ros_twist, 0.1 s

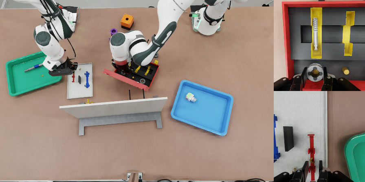R 356 -405 33, 0 -1 -100, 11 -99 1, 26. L 365 -63 33, -1 0 -100, 41 91 0, 36. Camera 850 35 1043, -33 -1 -94, 0 100 -1

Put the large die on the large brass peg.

right_twist: {linear: {x: 0.000, y: 0.000, z: 0.000}, angular: {x: 0.00, y: 0.00, z: 0.00}}
right_gripper: {position: 0.026}
left_twist: {linear: {x: 0.012, y: 0.009, z: -0.017}, angular: {x: 0.01, y: -0.01, z: -0.40}}
left_gripper: {position: 0.000}
